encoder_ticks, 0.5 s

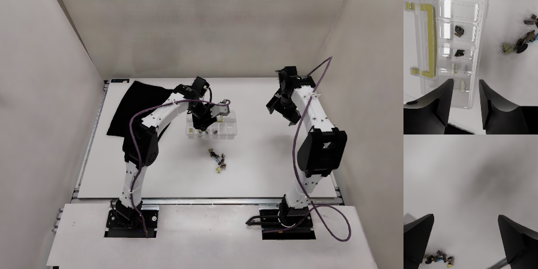R joints 2 106 100 -68 17 44, 388 -316 166, 29 -29 -91, -70 -71 1, 86. L joints -32 124 113 -58 21 49, 388 16 110, 9 -48 -87, -99 -9 -5, 36. Camera -183 23 954, 52 1 -85, 0 -100 -1
2076,3253,3189,1273,2246,2550,86,1685,3457,3330,1383,2288,2609,36

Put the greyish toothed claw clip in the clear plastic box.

2076,3253,3189,1273,2246,2550,86,1467,3431,3275,1436,2026,1992,37
